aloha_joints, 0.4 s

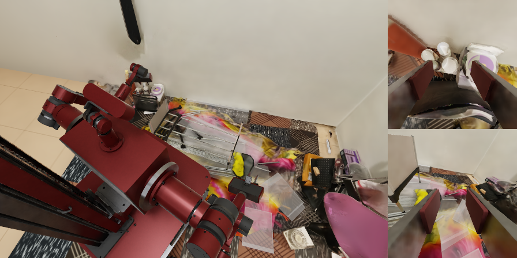R joints 73 -68 -83 -117 15 31 -10, 398 -427 256, 94 -1 -35, 10 -95 29, 36. L joints -120 -87 83 -77 13 82 -27, 643 622 198, 38 26 -89, 57 -82 1, 56. Camera -117 -401 1295, 46 33 -82, 58 -82 0
[-2.101, -1.518, 1.456, -1.337, 0.226, 1.435, -0.465, 0.61, 1.270, -1.195, -1.444, -2.046, 0.262, 0.545, -0.169, 0.39]

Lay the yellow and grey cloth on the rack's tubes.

[-2.101, -1.518, 1.456, -1.337, 0.226, 1.435, -0.465, 0.60, 1.345, -1.191, -1.450, -1.982, 0.319, 0.651, -0.266, 0.38]
